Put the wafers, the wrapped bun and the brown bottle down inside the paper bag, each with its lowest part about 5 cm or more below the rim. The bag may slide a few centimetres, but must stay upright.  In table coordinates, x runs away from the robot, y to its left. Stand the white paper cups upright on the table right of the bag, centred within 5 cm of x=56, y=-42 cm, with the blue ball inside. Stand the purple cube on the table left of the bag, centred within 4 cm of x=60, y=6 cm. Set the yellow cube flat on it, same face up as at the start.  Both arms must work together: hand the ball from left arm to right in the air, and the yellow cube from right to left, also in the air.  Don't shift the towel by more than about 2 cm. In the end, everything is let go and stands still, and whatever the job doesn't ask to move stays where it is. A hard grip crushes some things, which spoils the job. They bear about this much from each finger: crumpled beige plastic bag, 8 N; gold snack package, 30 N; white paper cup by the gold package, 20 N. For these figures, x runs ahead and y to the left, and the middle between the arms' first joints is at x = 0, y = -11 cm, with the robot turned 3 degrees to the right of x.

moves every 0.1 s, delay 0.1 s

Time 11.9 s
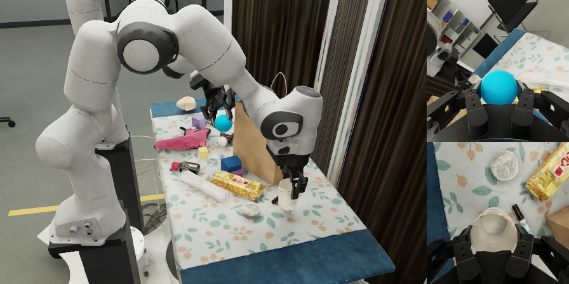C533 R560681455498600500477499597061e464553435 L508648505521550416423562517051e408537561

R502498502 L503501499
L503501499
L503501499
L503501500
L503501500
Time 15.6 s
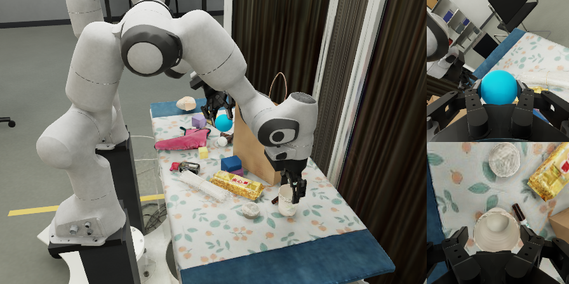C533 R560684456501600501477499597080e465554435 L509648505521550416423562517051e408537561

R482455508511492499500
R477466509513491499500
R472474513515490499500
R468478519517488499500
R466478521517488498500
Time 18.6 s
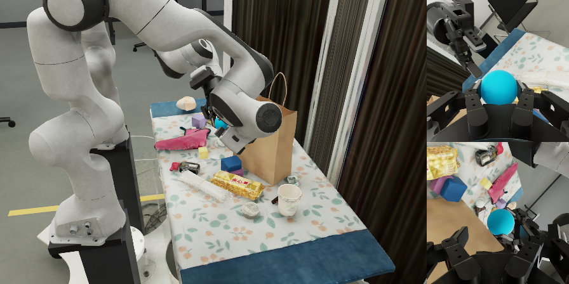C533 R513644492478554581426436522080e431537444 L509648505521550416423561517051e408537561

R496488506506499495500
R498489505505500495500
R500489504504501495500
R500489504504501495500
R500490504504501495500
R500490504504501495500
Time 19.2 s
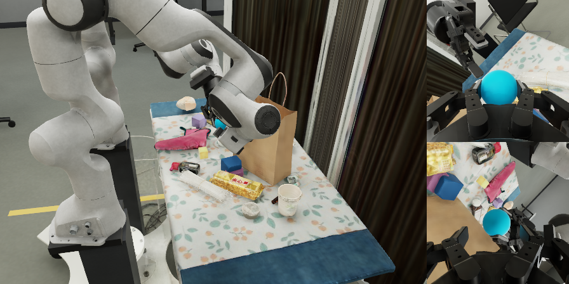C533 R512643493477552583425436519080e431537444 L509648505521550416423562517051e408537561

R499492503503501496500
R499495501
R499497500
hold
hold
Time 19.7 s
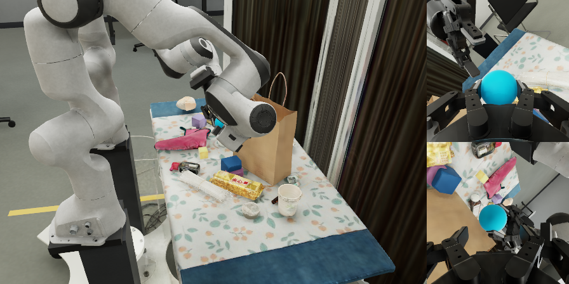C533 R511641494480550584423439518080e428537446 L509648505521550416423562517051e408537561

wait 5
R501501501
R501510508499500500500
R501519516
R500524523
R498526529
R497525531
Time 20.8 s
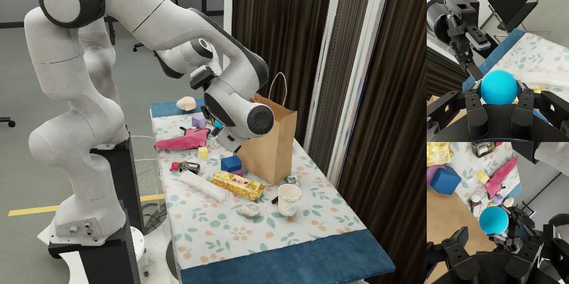C533 R511643497481550584423439519080e429537446 L509648505521550416423562517051e408537561

R497524531
R498517523
R499511515
R500506508
R502505504
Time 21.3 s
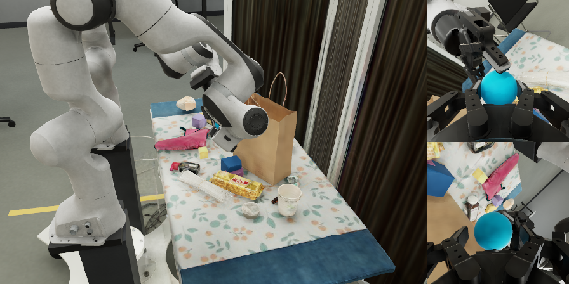C533 R509648505480550584423438518080e432538446 L509648505521550416423562517051e408537561

R502504504499500500500
R501504504
R501504504499500500471
R501504504499500500471
R501504504499500500473
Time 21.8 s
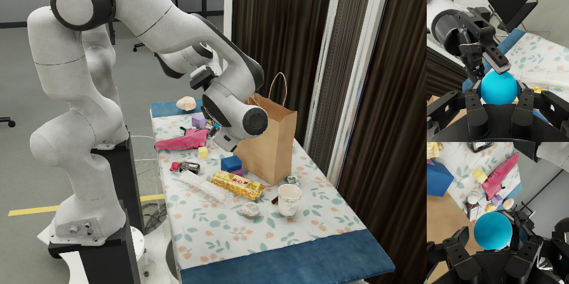C533 R509648505480550584423438518071e432538446 L509648505521550416423562517051e408537561

R501504504500500500488
R500504504
R500504504
R500504504
R500504504
R500503503 L500500499500500500529
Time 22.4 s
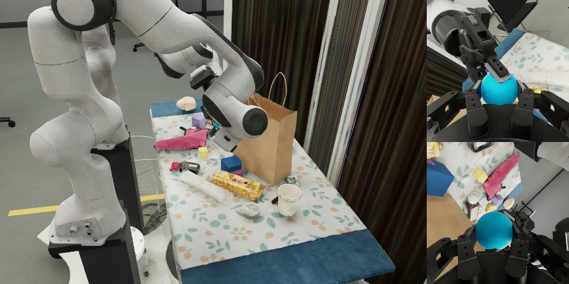C533 R509649505480550585423438518051e432538446 L509648505520550416423561518051e408537561

R500502502 L500499499500500500529
L501499499500500500528
R502500498 L501500500500500500516
R503498497
R503497497
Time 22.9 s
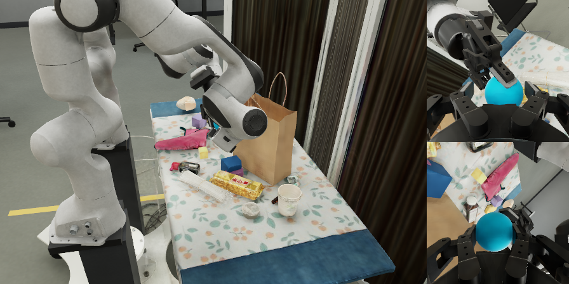C533 R508650507479549584424438517051e433538445 L509648505520550416423561518080e408537561

R503497497 L496494509500501501500
R503497497 L492487516499502501500
R514502489494497495500 L487488526501501501495
R524507481489494491500 L484490534504500501495
R530510476485490489500 L481501540509499501500
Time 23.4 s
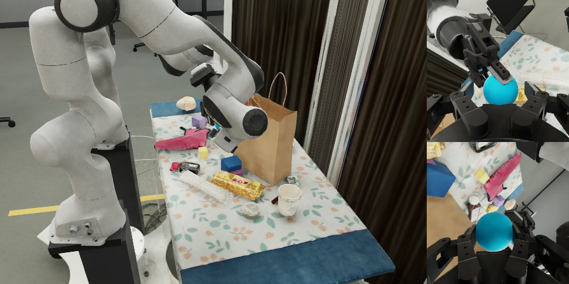C533 R510651505480552583422441519051e434538445 L508647508518550415422560519077e407537562

R531511475485488490500 L477510541513497501500
R531512476485487491500 L475517538515497501500
R531514477485487492500 L473521535516498501500
R531514477485487492500 L472521532515499501500
R531514478485487493500 L472521531515499501500
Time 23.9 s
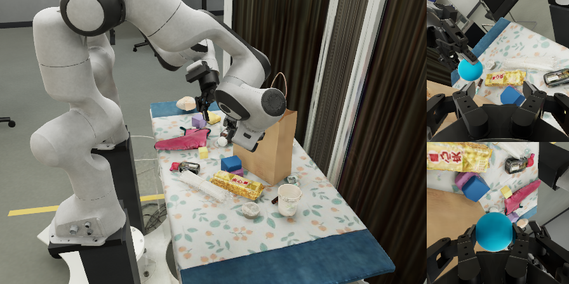C533 R521654496480570568411458517051e437539443 L502652521518562424421555527075e401536562

R531514479484487493500 L474521531515499502500
R532514480484488492500 L475521531515499502500
R532514481484488492500 L479521532516499502500
R531514481484488492500 L482522533517499502500
R531514480484488491500 L488522534517499502500
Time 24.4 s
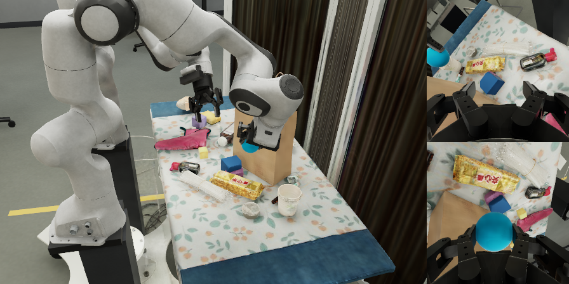C533 R532659486480584550404473508051e444541439 L495661531515575436419546536075e398536562

R532513480484489491500 L493522534517499502500
R532513479483489491500 L501521534517500502500
R532513479483489491500 L508522533517500502500
R533513479483489491500 L515523532516500503500
R533513479484489490500 L521524529515500503500
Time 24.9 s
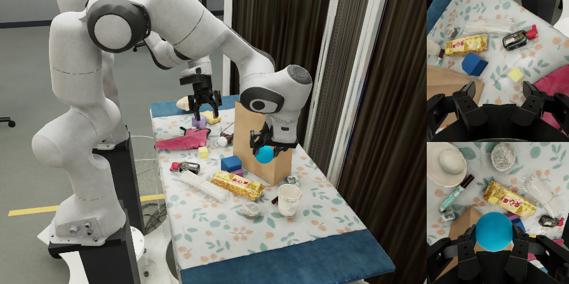C533 R542663478486595529401487496051e450544438 L495667543513587453418536544075e400536562

R534513479484489490500 L527524528514500503500
R534513479484490490500 L530525527513500503500
R530512481485491491500 L533526528513500503500
R526511484486492493500 L535527530514500503500
R523510485487493494500 L537528531515500503500
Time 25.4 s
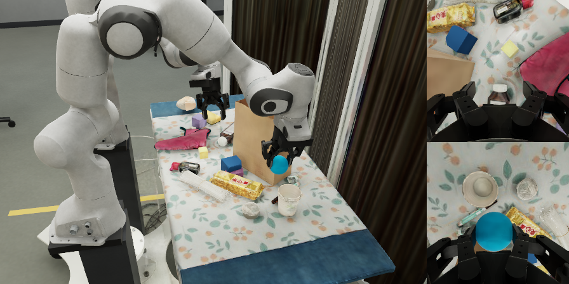C533 R553667469496599510402498482051e455546438 L503673554509595470417524550075e410538564

R517507490491496495500 L529522523511500502500
R512504494494498497500 L529522523510500502500
R508502497496500498500 L527521524510500502500
R506500497496501499500 L527519524510500502500
R506500498496501499500 L525518521509500502500
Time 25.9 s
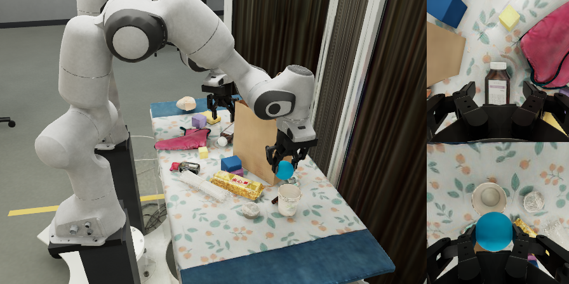C533 R556670467499600504403500476051e457548438 L512680563505599486416512553075e422541567

R506500498496501499500 L522516516507500501500
R504500499 L516513509505500501500
R502501500 L513512507504501501500
L510511507504501501500
L509511508504501502500
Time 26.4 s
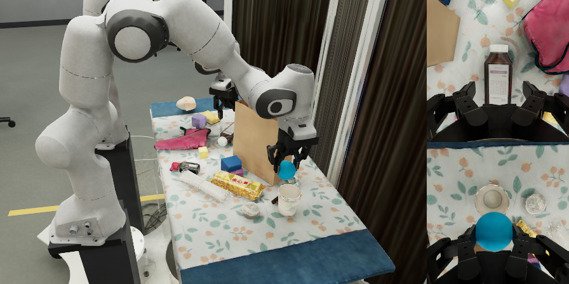C533 R557670466501600500403501477051e458548438 L518683569503600494416506554075e429544568

R499500498 L508510508504500502500
R498500498 L508510508504500503500
R498499499 L507510507504500503500
R498499499 L506509506504501503500
R498499500 L505508504503501502500
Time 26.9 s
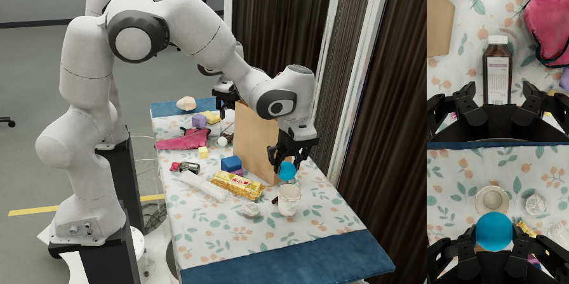C533 R558670466500600500403500477051e458548438 L520686571501600498416502554075e432546569

L504507502
L503505501
L502504501
L501504501
L501504501
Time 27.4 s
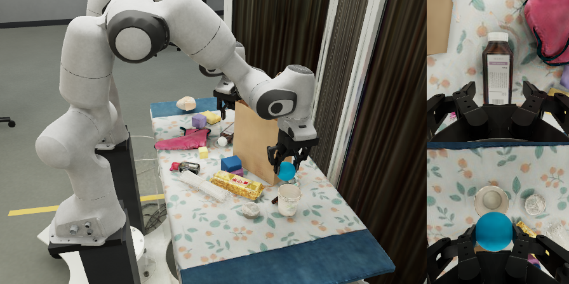C533 R557670466500600500403500477051e458548438 L521686572500600500416500554075e433547568

L501504501
L501503500
L501502500
hold
hold
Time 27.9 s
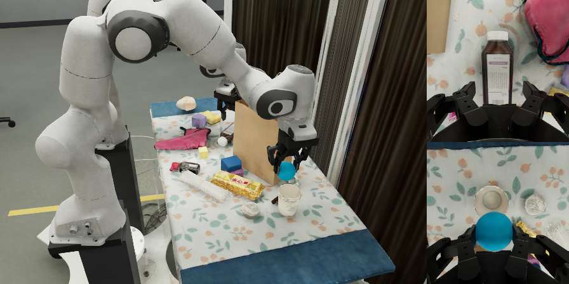C533 R557670466500600500403500477051e458548438 L521688572499600500416499554075e434547568

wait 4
R505506493 L503508500500500499500
R510512487501500499500 L506518500500501497500
R513520480 L506526500
R516527476 L506532500
R516531480 L504534500
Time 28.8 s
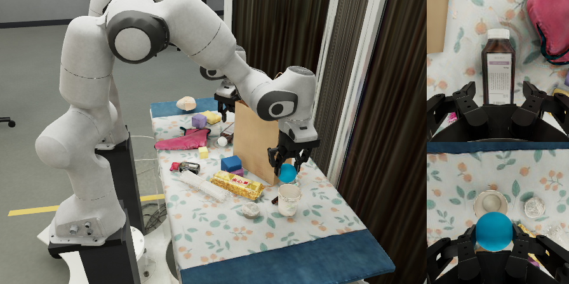C533 R558671463500600499403500478051e459549437 L521691572500600501416500555075e437549569

R516531487502498498500 L505534500
R513529494502498498500 L504524500499500499500
R511526498502498498500 L503514500
R508520500 L503506500
R506514500501499499500 L503501501500500499500
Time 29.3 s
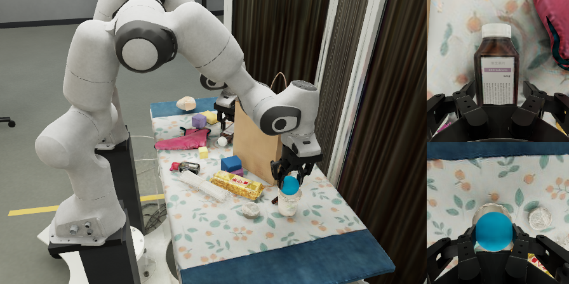C533 R560679458500600499403500478051e463552435 L521701572499600500417499555075e443554569

R505511499 L503499501
R505509499501499500500 L502500500
R505508499501499500521
R505508499501499500521
R505508499501499500520 L501500500500500499460
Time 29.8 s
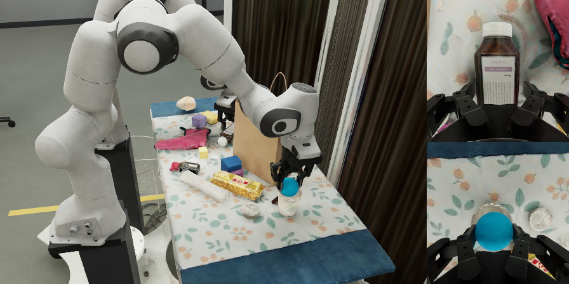C533 R559680458500600499403499478059e464553435 L521701572499600500417499555075e443554570

R505509499501499500508 L501500500500500499460
R504509499 L501500500500500499460
R504508499 L500501500500500499460
R502492499501499501500 L500501500500500500460
R500474500 L500501500500500500460
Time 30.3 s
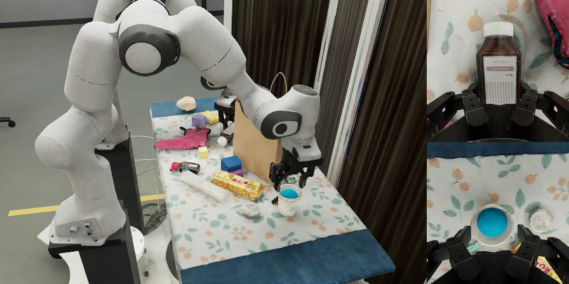C533 R560682458499600500403499477072e464553434 L521701572499600500417499555057e443554570

R496458501502500502500 L500501500500500500460
R488449508503500503500
R480445515505501503500
R474445520506501502500
R476460516505501502500
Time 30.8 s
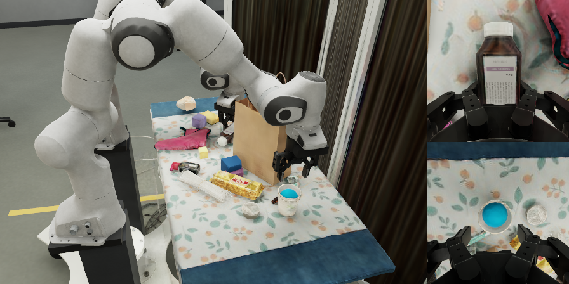C533 R561670460497600502403498477072e460550435 L521701572499600500417499555057e443554569

R468459521505501502500 L496479498498499501490
R460456527506501502500 L492456496497498503490
R452449534507501502500 L488439487490493504490
R447443536507502502500 L484426477484489505490
R445440536506502502500 L481424470479487504490
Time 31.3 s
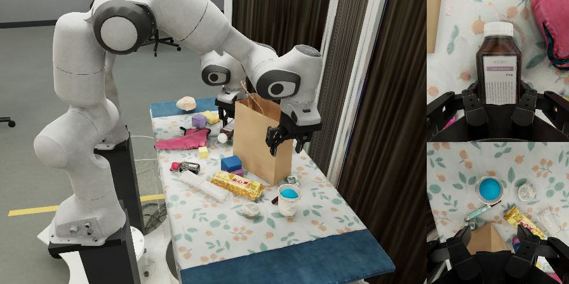C533 R554653471495599511403498477072e450544440 L521694571497600497414499551057e439551569

R445441534506502501500 L478430467476487504490
R446444533506502501500 L476438466475486504490
R447447533506502501500 L474444465475486504490
R448449534506502501500 L474446464475486504490
R449450536506502501500 L475446463475487503490
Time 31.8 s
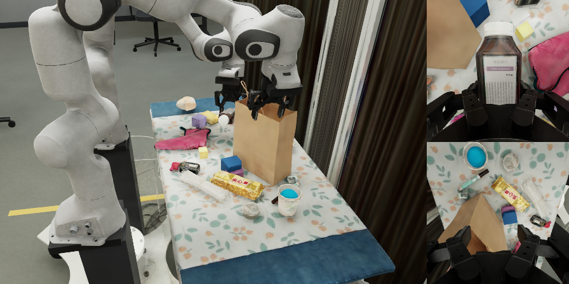C533 R540630486494598520402498478072e431538448 L517673561494595470405504532057e425543569

R450450537506502501500 L476444463475487503490
R450450537506502501500 L477443463475486502490
R451449538507503502500 L477441463475486502490
R453447538507503502500 L477441463475485501490
R455446539507504502500 L476441463475485502490
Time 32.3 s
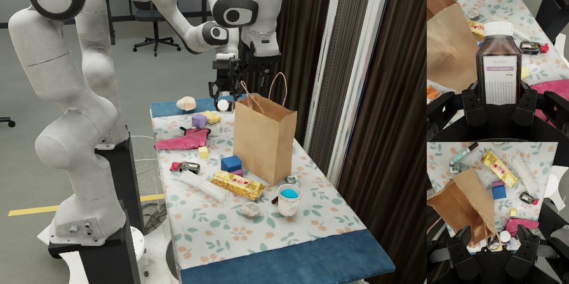C533 R525610501492596528403499477072e415536453 L512657550497582444401504511057e415539568

R456445539508504502500 L476440464475484502490
R460453536507504502500 L477440464475484502490
R464460531507504502500e473503499 L478439465475484502490
R470474529509505502500e475503498 L482453475482488500490
R474485528511505502500 L487467485489492498490
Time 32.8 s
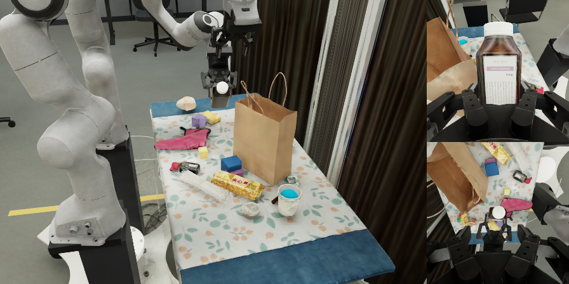C533 R513591514493593535402500479072e404537455 L506640539505565424400498491057e404536565

R481509522512505502500 L491478491493495497490
R486531515513506502500 L494482492494497497490
R489545508513506501500 L496484493495498496490
R490540502510505500500 L497484493495498496490
R488536498507504500500 L497484493495498496490
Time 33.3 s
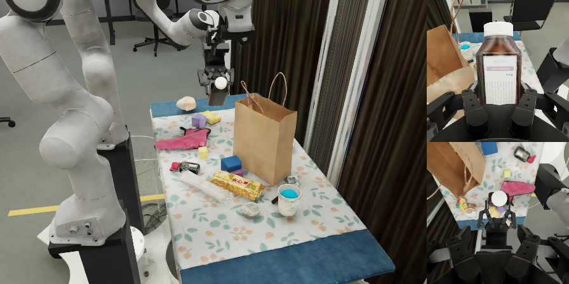C533 R511595522491587548402500482072e402537454 L505638538508562422401497487057e399536564

R488528498506503500500 L497484493495498496490
R487524500506503499500 L496486494496499496490
R488522500506503499500 L495489496498500497490
R489520499505503499500 L496494498
R489517498504503499500 L498498499
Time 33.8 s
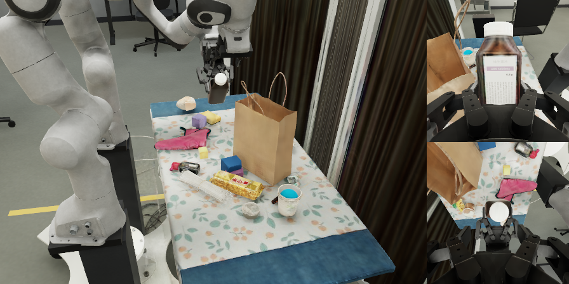C533 R509605522489584554401499483072e402537454 L504634536511559420401499485057e397536563

R490515498504503499500
R490513499504503499500 L502503499
R491513499504502499500 L503503499
R491513499503502499500 L503502499
R492511499503502499500 L503502500
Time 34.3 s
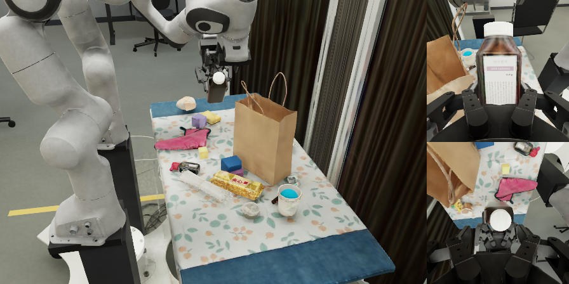C533 R508609522489582556401498483072e402537453 L503633536512559420401500485057e395536563

R493509500503503498500 L503502500
R493506500503503498500 L504502501
R493505500502503498500 L504502501
R493504499502502499500 L503502501
R493504499502502499500 L503502500
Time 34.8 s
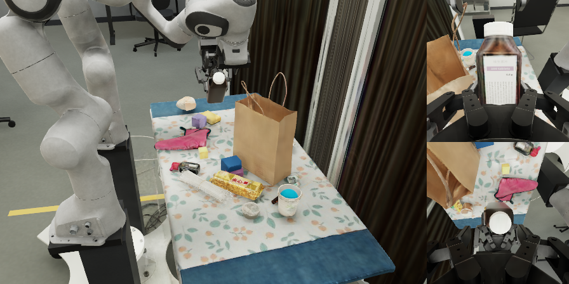C533 R508610522489582557401498483072e402537453 L503633536512559420401500485057e395536563

R494504498501502499500 L503501500
R495503498 L504501500
R496501498 L503500500
R498499499
hold
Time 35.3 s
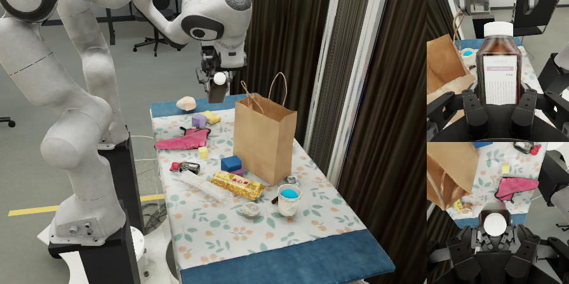C533 R506612522490581558401499485072e399538454 L504634536512559420401499485057e396536563

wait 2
R502501501
R502501501
R502501501
R502501501
R502501501
R502501501
R502500501
R501500501
R501499501
